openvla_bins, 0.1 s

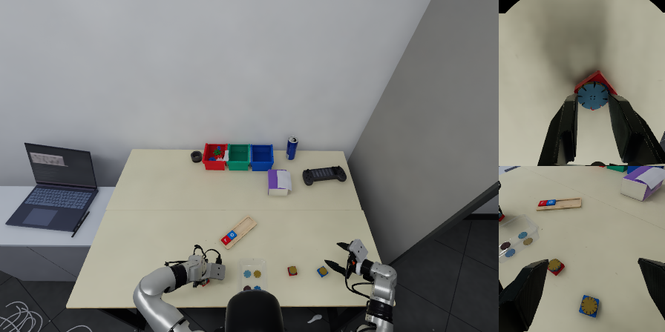R 296 306 886, -70 -17 69, 67 -48 56, 84. L -173 426 959, 1 62 79, -4 79 -61, 28. Camera 1029, 0 -65 -76

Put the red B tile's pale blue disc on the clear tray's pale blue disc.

128 128 128 128 128 128 255 127 126 127 128 128 128 66
